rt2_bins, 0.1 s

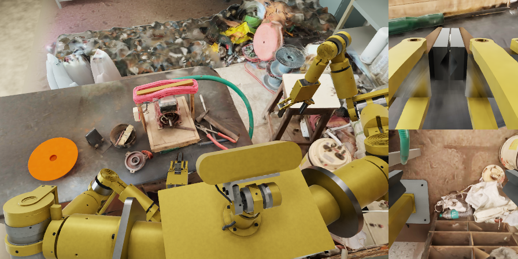R 434 -455 134, 2 1 -100, 2 -100 -1, 91. L 380 75 17, 85 -18 -50, -21 -98 1, 1. Camera -148 111 1075, 53 -10 -84, -19 -98 0

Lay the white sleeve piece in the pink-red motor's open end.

0 128 128 128 128 128 128 0 128 128 135 128 128 128 255
